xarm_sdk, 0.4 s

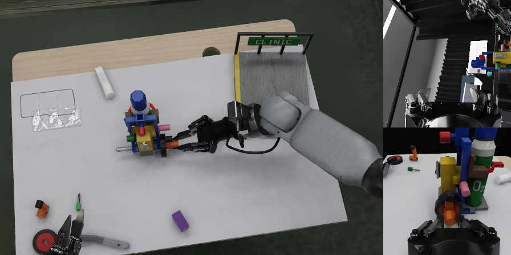R 525 15 31, 5 83 -55, 100 -6 0, 21. L 345 238 190, 83 -42 36, 33 -16 -93, 76. Camera 107 29 1270, 35 -5 -94, -14 -99 0
right.set_servo_cartesian([525.3, 14.7, 30.9, 179.8, -56.6, 86.6])
right.set_gripper_position(203)
left.set_servo_cartesian([344.9, 237.7, 190.5, -68.6, 0.3, -117.0])
left.set_gripper_position(731)

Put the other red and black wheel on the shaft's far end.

right.set_gripper_position(0)
left.set_servo_cartesian([333.0, 259.8, 181.3, -74.3, 17.1, -118.1])
left.set_gripper_position(736)
